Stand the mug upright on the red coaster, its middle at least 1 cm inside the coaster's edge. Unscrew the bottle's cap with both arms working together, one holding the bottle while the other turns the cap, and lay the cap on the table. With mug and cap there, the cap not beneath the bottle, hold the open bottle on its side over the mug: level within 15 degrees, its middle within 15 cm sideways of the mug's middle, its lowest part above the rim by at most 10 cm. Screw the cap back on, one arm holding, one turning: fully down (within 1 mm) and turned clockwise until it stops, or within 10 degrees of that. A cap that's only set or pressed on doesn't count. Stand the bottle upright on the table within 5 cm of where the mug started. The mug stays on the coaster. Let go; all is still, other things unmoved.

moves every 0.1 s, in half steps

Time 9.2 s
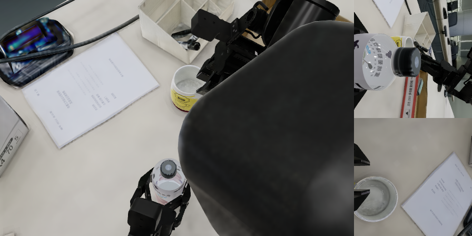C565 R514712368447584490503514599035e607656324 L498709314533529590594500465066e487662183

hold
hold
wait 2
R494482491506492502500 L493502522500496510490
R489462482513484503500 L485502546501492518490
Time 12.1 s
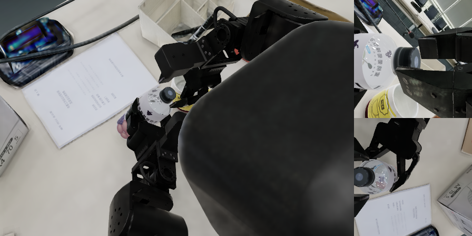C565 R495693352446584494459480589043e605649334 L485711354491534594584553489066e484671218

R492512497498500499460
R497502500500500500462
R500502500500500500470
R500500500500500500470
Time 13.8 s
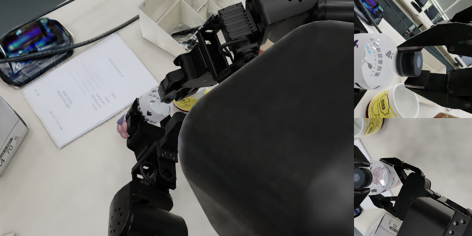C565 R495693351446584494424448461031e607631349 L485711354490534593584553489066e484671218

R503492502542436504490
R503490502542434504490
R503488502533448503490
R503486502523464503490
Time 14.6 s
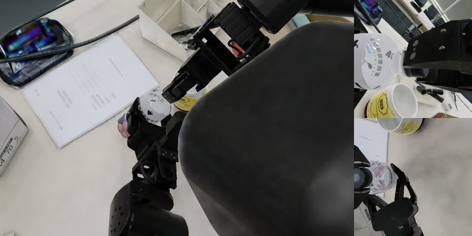C565 R496691351447584494454465418031e604627353 L485711354491534594584553489066e484671218

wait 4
R513480503
R529460505
R559494515498510489490
R580538523497522480490 Le474496505
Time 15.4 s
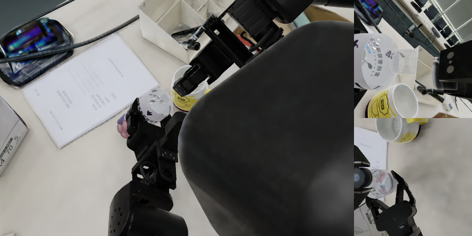C565 R502687353449586496450466420031e608623353 L485711354491534594584553489066e484671218

R590572524493530472490 Le468496506
R593588520490534467490 L500496503
R589594522491538466490 L503498502
R587596524489540464490
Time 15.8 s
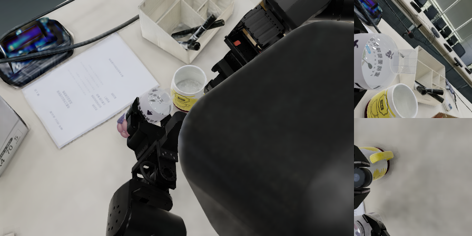C565 R522705359471596502423478440031e613624350 L485710354491534594584553489066e480670220

R586594523489540464490 L500500510499502512490e465494519
R584594521491540463490 L496496522497504523490e457492533
R573592516491534468490 L498486536496510535490
R562588515492530474490 L498486542495510539490
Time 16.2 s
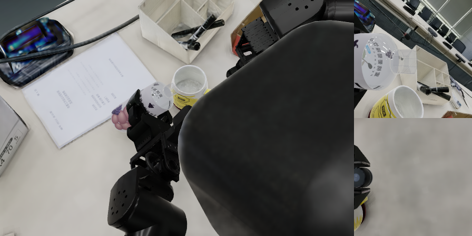C565 R536721364493600502408494461031e612629348 L484710358488534593574565485066e475669224

R538582506495518484490 L501486548496512542490
R517578501498508493490e477542485 L500486550495514546490
R507560498e481534485 L497486550495512549490e467476570
R504544495 L497484550496512548490e470472573
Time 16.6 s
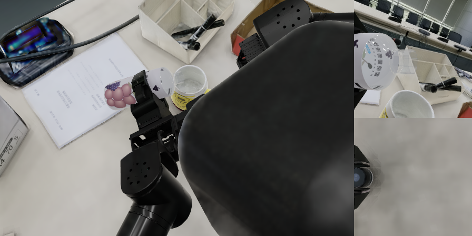C565 R541737365500600500405500470031e607636346 L484707369484533593544587476066e471665238

R501522498500500500518 L497482553495514549490
R504510495498498499518 L496486552495512549490
R504504498500500500515 L494486548496512545490
L493488545494510544490
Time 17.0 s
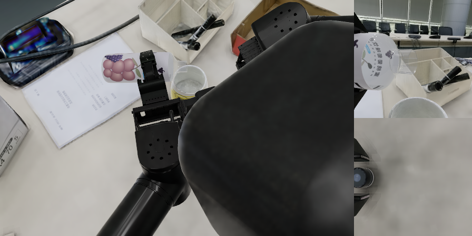C565 R541739365500600500405500470047e606637345 L484704379482531593511595471066e469660250

L489490537496508538490
L494490531499508532490
R502480501 L491496516498504519490
R500458500 L494498505
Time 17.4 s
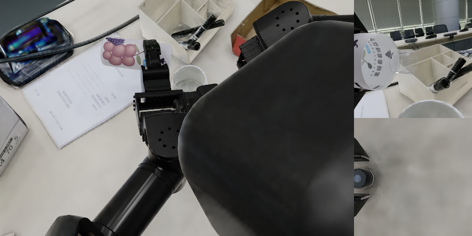C565 R541737365501600500405501469047e607636345 L483703384481529594493595469066e469657257

R499448502 L493500500
R498448503 L493502500
R498468503 L493502500e490492507
R496488505 L496500499e490492507
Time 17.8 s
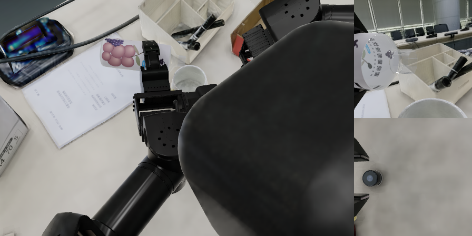C565 R541729365500600500405500469047e610633346 L483703384481530594493595469066e469656258

L499496502
hold
hold
hold
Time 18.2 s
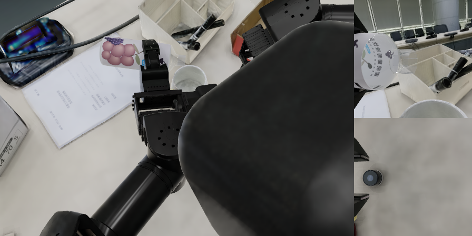C565 R541729365500600500405500469047e610633346 L483703384481529594493595469066e468656258

hold
hold
hold
hold
R499522502
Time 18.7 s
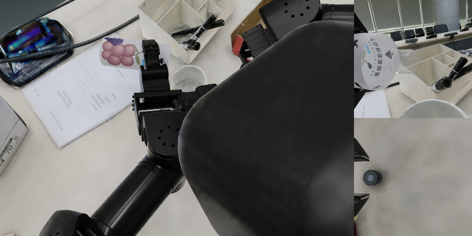C565 R541729366500600500405500470047e610633346 L483703384481529594493595469066e468656258

R499542502
R500554497 L500504487501496488490
R500556497 L501506476503494477490
R501538496498498499460 L502512464504492465490
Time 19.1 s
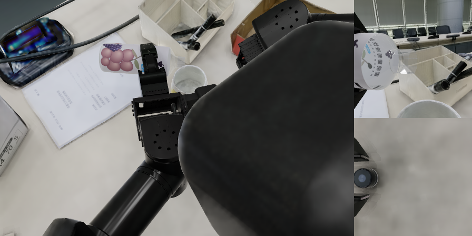C565 R541739366500600500405500470042e606637345 L483703381481530594504595470066e467658254

R500518493498498499460 L504512458504490458490
R500506497498500499464 L505514454504490455490
R500504497500500500470 L505514451505490454490
R500482497500498500470 L503516450505488451490
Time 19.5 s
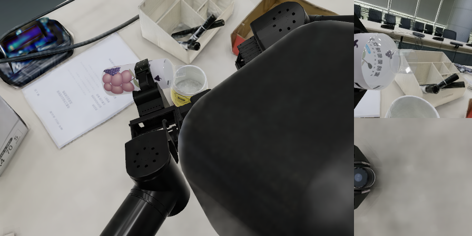C565 R541739366501600500405501470031e606637346 L484706372485532593537589475066e467663243

R498460496499498502470 L504516448505486451490
R486432495501494506490 L504514448505488454490e499516442
R476412495503488510490 L504514448505488454490e496512442
R454408488504478521490 L501510453506488456490
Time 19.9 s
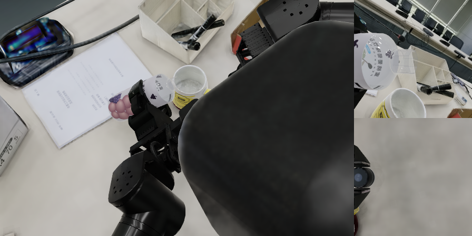C565 R537725364495600500407496464031e610632347 L484709362488534593567572483066e467666231

R439414481508470529490 L504510455506490456490
R431416475509464532490 L502512461502492464490
R429416474507462530490 L498510466502492471490
R427414477509464532490 L501502483502496484490
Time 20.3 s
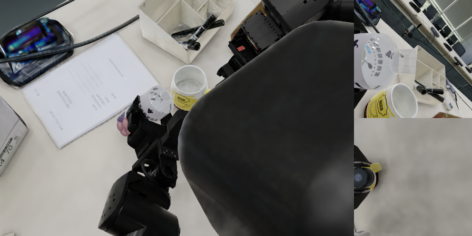C565 R523708359473596501422479441031e613626349 L485710355490534593583554489066e469668223

R427414477509464532490 L500502493
R428416475507466530490
R426416479508468529490e485502506
R426426479508472526490e474510508 Le489496504
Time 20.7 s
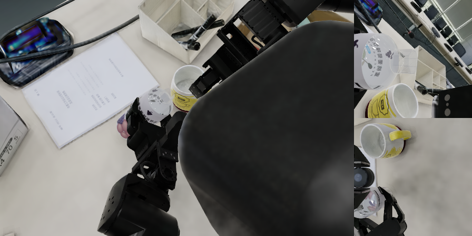C565 R509691355453588497444468424031e611625350 L485711354490534593584553489066e469668222

R424434475505476524490 Le486496505
R442476484503484512490
R456512492502492507490
R480520493
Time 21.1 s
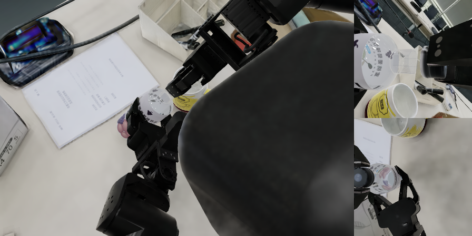C565 R498687352446584495454465418031e605628352 L485710354491534594584554489066e468667222

R495508494
hold
hold
hold
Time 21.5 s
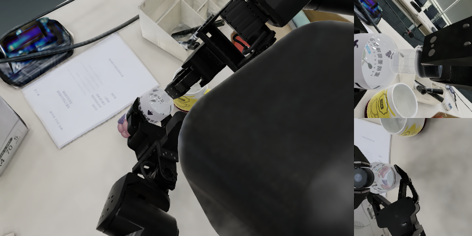C565 R498688352446584494454465418031e605628352 L485710354491534594584553489066e468667222

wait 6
R500502500
R499504502501502498490
R494510501
R490514497
R490516497
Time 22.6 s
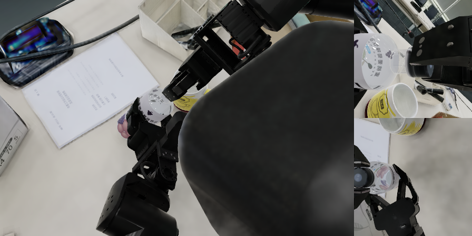C565 R496690352446584495454466418031e603630351 L485711354491534593584553489066e468667222

R491516498
R494510501490514500490
R497504500483526499490
R502502501472544497490
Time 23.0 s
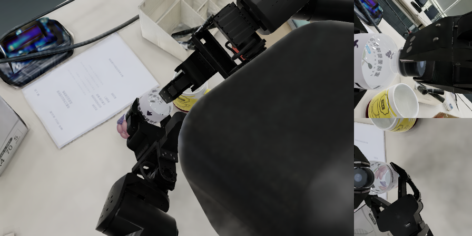C565 R495692352446584495446461425031e603632350 L485711354490534593584554489066e468667222

R503502502462558496490
R502504501460564497490
R503506500461562495490
R501508498460562497490
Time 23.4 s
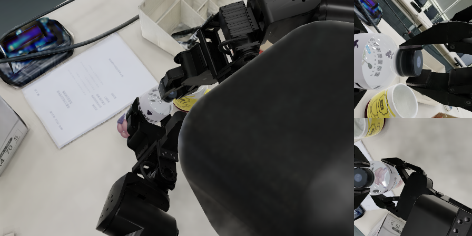C565 R495692352446584495419447477031e608637345 L485710354490534594584554489066e468667222

R500508500460562497490
R501506498460562497490
R503504500461562495490
R504502498461562495490e500546454
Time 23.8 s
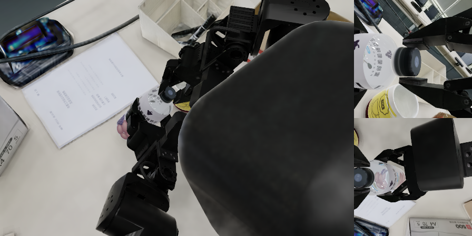C565 R495693353446584495419450531031e610643338 L485711354491534593584554489066e468667222

R502502497460562497490e493550450
R502502497458564498490
R502500497460562497490
R501500496460562497490
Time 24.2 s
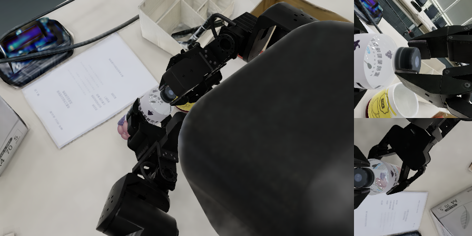C565 R496694352446584495444469577031e606653329 L485711354491535593584553489066e468667222

R501500496460562497490
R500500497468548499490
R500498497477536500490
R500498497487518500490
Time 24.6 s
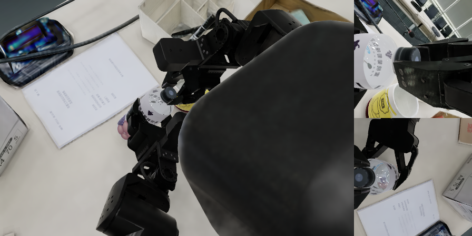C565 R496694352446584495472487595031e599659323 L485711354491535593584553489066e468667222

R497498498
hold
hold
R500500497500500500518
R500500497500500500518
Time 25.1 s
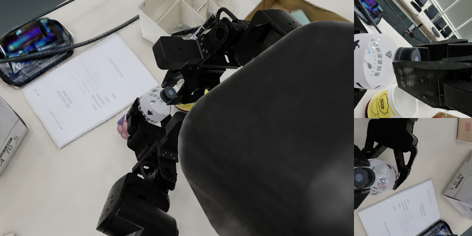C565 R496694352446584495473488596037e599659323 L485710354491534594584553489066e468667222

R500500497500500500515
R500498500500500500505 L497506498
L497506498
L497504498
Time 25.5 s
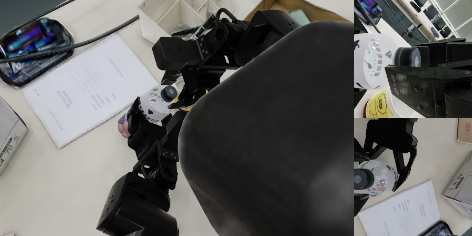C565 R496694352446584495473488596047e599660323 L485710354491534594584553489066e468667222

L498504499
hold
hold
R509484502
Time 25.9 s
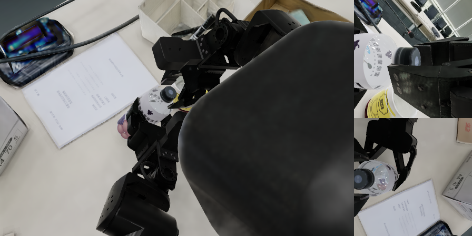C565 R496694352446584494473489596047e599659323 L485711354491534594584553489066e468667222

R520468503
R537452514
R549444518
R559448528 L494500501501500488490
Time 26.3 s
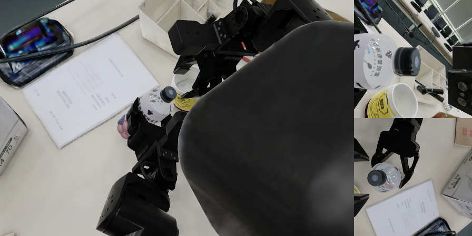C565 R502685353446584494472489595047e604656325 L485711354491534593584553489066e468667222

R565456534 L489502502503500477490
R557466531 L476510499504502465490
R546474525 L474512498504502455490
R525488514 L466514499502500454490
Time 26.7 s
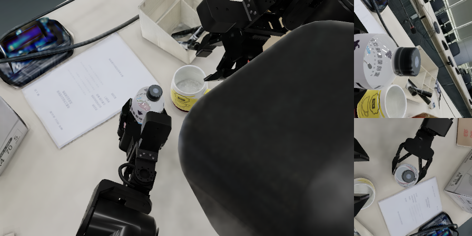C565 R514677359446584495473488596047e612652326 L482711355503532595596527488066e467667221

R508498506 L470512500505502454490
L473512499505500461490
L477512497501500468490
L490518500502500481490e497498510
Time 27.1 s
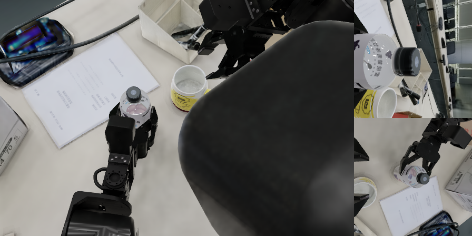C565 R514677359446584495473488596047e613652326 L477713355512527596599502487066e467667221

L493528500500498493490
L500524500
L502510501
L503502502500502500536
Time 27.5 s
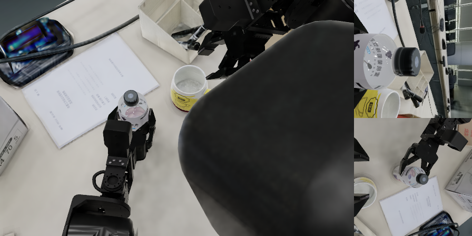C565 R514677359446584495473488596047e613652326 L477716355512527596599500488067e467667223

L503502500500502500536
L503502500500500500530
L503504500500500500512
L504504498
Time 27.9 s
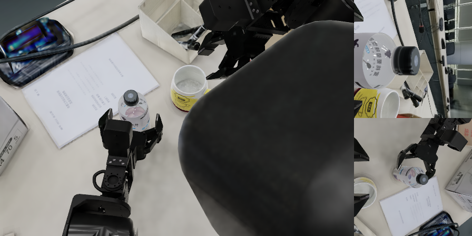C565 R514677359446584495473488596047e613652326 L477716355512526596599500488100e467667222

L501502498
hold
L499496479
L496490459
L490486437498500499506
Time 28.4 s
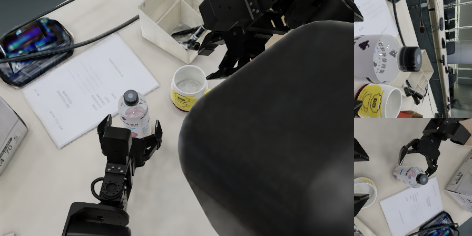C565 R514677359446584495473488596047e613652326 L477715351512527596599500487100e466667219

L490478427498500499506
L491480433500498500506
L494484445
L499492472
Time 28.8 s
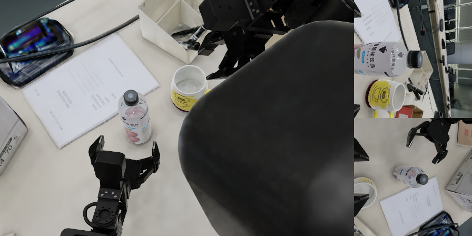C565 R514677359446584495473488596047e613652326 L475712337512527596599500487107e462664205

L498496493
L499496502
hold
hold
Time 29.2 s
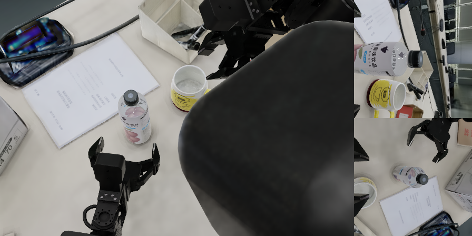C565 R514677359446584495473488596047e613652326 L475712337512527596599500487107e462664204

hold
hold
hold
hold
